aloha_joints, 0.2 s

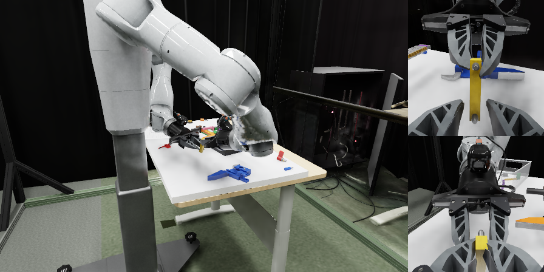R joints -42 -47 -3 -77 46 -33 60, 253 -9 83, -40 87 -27, 91 42 1, 9. L joints 25 -47 59 -102 -38 -45 34, 243 12 54, 41 -88 -26, -91 -42 0, 22. Camera -75 -883 422, 33 89 -32, 94 -35 0
[0.429, -0.821, 1.038, -1.776, -0.658, -0.789, 0.588, 0.28, -0.734, -0.815, -0.044, -1.351, 0.802, -0.573, 1.051, 0.12]

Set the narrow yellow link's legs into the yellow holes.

[0.411, -0.774, 1.061, -1.801, -0.626, -0.798, 0.585, 0.28, -0.734, -0.815, -0.044, -1.351, 0.802, -0.573, 1.051, 0.00]
